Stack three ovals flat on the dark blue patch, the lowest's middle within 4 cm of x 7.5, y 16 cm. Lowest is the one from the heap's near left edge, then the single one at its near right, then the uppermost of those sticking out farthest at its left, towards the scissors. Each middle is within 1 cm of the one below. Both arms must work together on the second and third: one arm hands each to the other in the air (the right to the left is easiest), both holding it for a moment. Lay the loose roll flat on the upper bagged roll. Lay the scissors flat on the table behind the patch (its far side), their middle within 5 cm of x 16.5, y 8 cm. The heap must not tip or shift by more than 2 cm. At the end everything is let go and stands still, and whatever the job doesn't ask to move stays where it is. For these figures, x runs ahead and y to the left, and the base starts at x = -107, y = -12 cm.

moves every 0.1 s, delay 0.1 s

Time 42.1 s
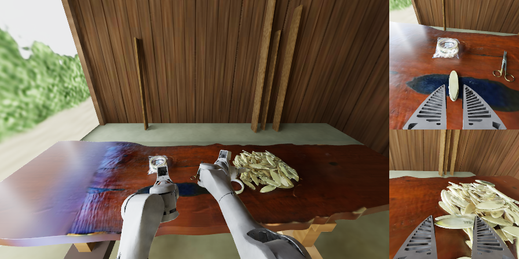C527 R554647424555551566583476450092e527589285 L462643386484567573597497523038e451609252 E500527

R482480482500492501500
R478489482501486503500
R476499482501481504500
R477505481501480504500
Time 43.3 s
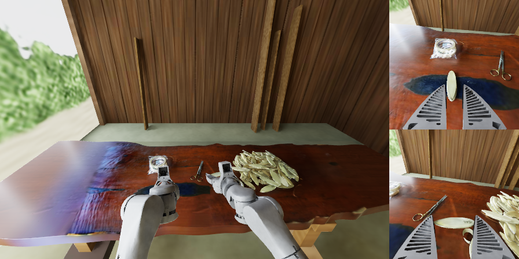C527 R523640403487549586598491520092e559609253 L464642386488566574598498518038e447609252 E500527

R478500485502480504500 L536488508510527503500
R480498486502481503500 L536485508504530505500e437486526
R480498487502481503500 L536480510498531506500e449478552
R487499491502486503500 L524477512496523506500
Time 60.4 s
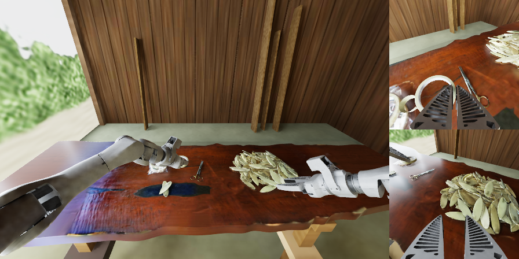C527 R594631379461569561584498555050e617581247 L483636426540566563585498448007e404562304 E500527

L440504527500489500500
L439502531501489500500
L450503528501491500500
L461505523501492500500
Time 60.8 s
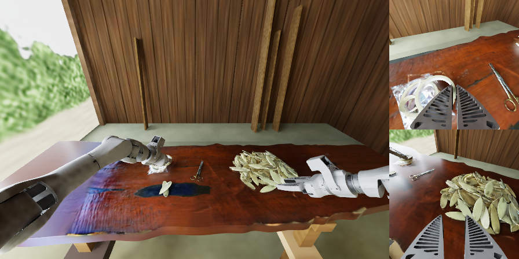C527 R594631379461569561584498555050e617581247 L459641436530568567592498462007e403561303 E500527

L482507514501496499500
L496508506
L502504503
L502501503e503506499
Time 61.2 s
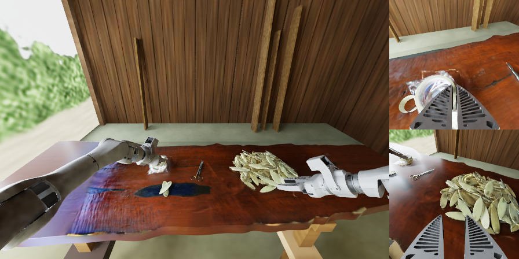C527 R594631379461569561584498555050e617581247 L451644440526568569594498466007e404560304 E500527

L502501502
L503504499
L502502499500500500520
L502501500500500500520
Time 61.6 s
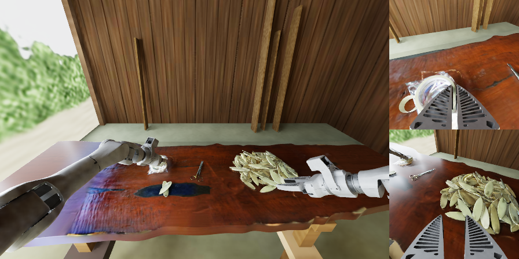C527 R594631379461569562584498555050e617581247 L451645440526567569594498466011e405562304 E500527

L502500501500500500512
hold
L500498501
L500498501
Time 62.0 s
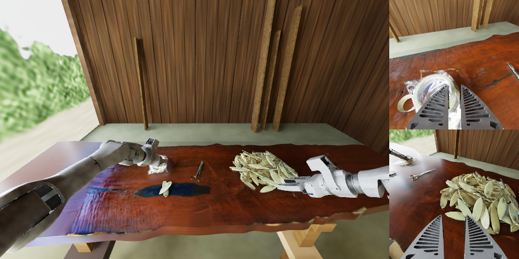C527 R594631379461569562584498555050e617581247 L452646440526567569594498466025e405562304 E500527

L500498501
L500498501
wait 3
L498488495
L496477489
L515481484499499499500
L534490482499498500500
L557501483498498500500
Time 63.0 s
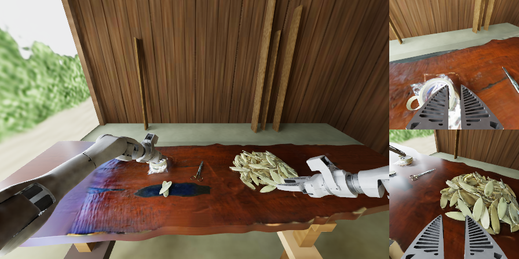C527 R594631379461569561584498555050e617581247 L454637437524567570595499468025e403562302 E500527

L570510486497498499500
L576511488497498498506
L576510489497498498506e548525512
L572515488497498499500e551523510
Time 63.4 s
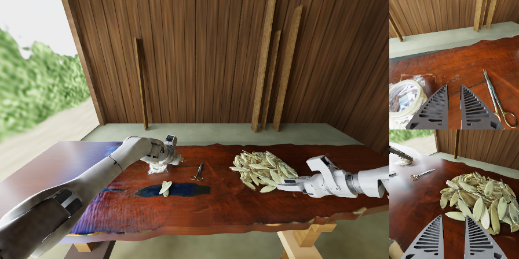C527 R594631379461569561584498555050e617581247 L478638434520568570596499473029e414570305 E500527

L570520487497498499500
L553517490
L537511494499498499500
L517505498
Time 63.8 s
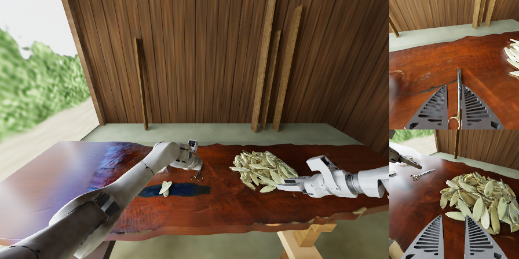C527 R594631379461569561584498555050e617581247 L500645430518571568597498476030e431575309 E500527

L509502499
hold
hold
hold
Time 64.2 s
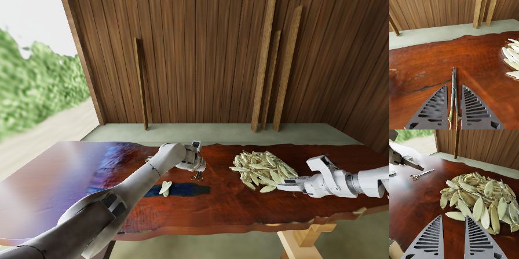C527 R594631379461569561584498555050e617581247 L504645429518571568597498477030e434576309 E500527

L500506504
L501512507
L502514507500501500500
L503513507
L502508505
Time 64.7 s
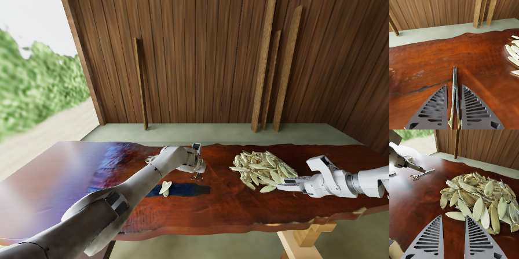C527 R594631379461569561584498555050e617581247 L504650432518571568597498476030e436575310 E500527

L502504503
L502503502
L502503501
L502501501500501499495
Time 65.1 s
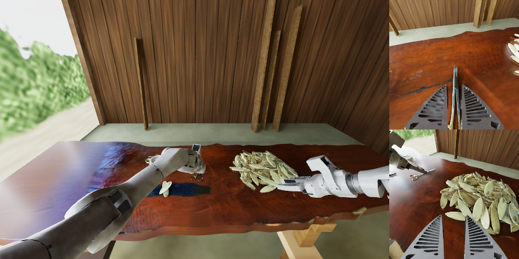C527 R594631379461569561584498555050e617581247 L504652433518571568597498476030e437574311 E500527

L502500500500501499495
L500500501500500500490
L500501500500500500490
L500501500500500500490
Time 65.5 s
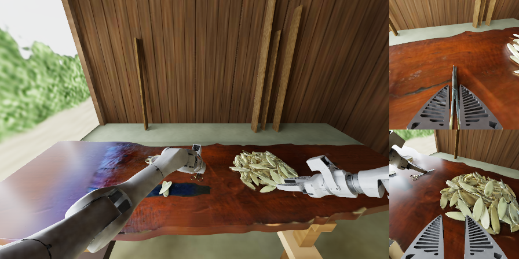C527 R594631379461569561584498555050e617581247 L504652433519571568597498476018e437574311 E500527

L500500500500500500492
L500500500500500500494
L500501500500500500495
L500501500500500500495
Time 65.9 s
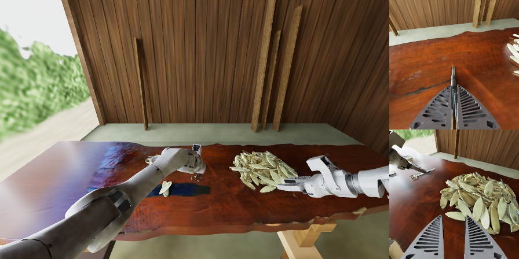C527 R594631379461569561584498555050e617581247 L504652433519571568597498476009e437574311 E500527

L500500500500500500495
L500500500500500500505
hold
hold
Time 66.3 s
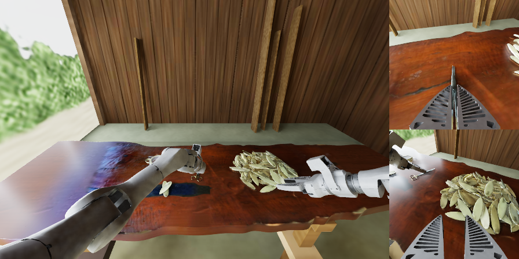C527 R594631379461569561584498555050e617581247 L504652433519571568597498476009e437574311 E500527

hold
L498490499
L496480498500499500500
L481483492499494499500
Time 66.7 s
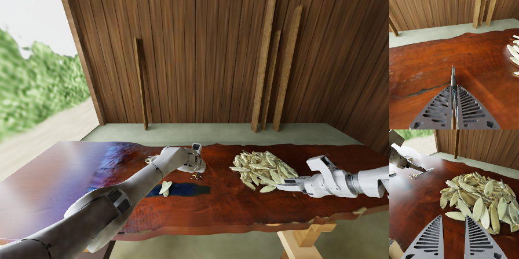C527 R594631379461569561584498555050e617581247 L504649433518570569597498476009e436574311 E500527

L467493485499490499500
L460502480499488500500
L460506479499488500500
L466511481499490500500
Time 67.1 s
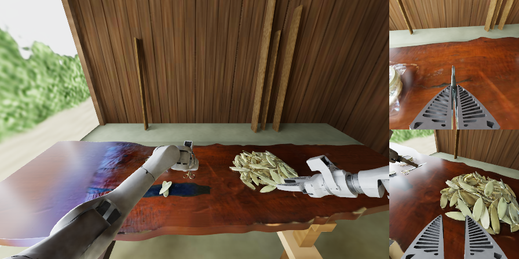C527 R594631379461569561584498555050e617581247 L489645429508570571600498491009e431580305 E500527

L472514483499492500500e498522477
L485514490499495499500e503517484
L499517492
L503511496
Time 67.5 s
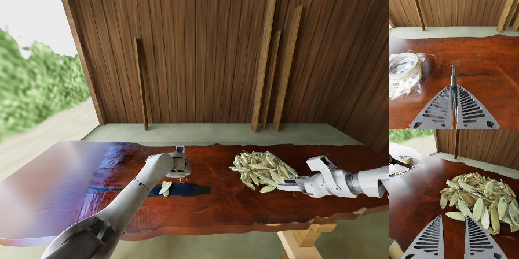C527 R594631379461569561584498555050e617581247 L480649425501570571600498501009e430587298 E500527

L500506499
L500504500
L500504499
L500502499500500500522e505505496
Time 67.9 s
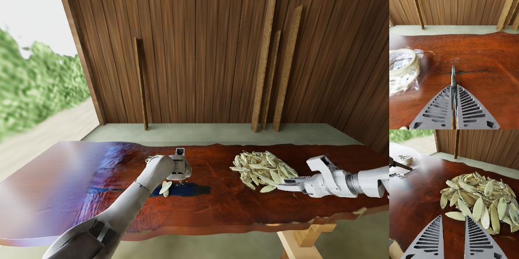C527 R594631379461569561584498555050e617581247 L480651424501571571600498501009e430588297 E500527

L500501499500500500522e505504497
L504503497499501500513
L503501498
L502501498
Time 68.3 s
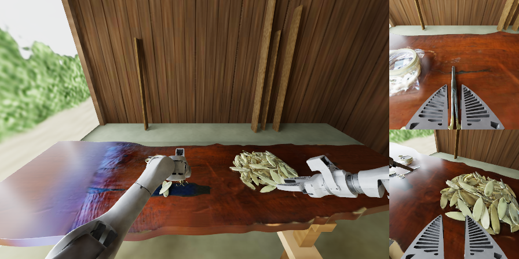C527 R594631379461569561584498555050e617581247 L479652424500570571600498501029e431589296 E500527

hold
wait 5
L500491496
L500483492
L501476487500500500514
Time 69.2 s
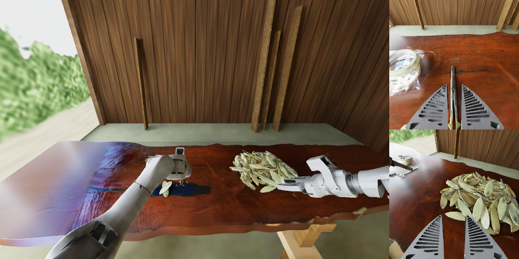C527 R594631379461569561584498555050e617581247 L480649423501571571600498501029e431589296 E500527

L501471483500500500514
L502468482500500500533e514513487
L503468482500501500527e520514487
L506477484500501500525
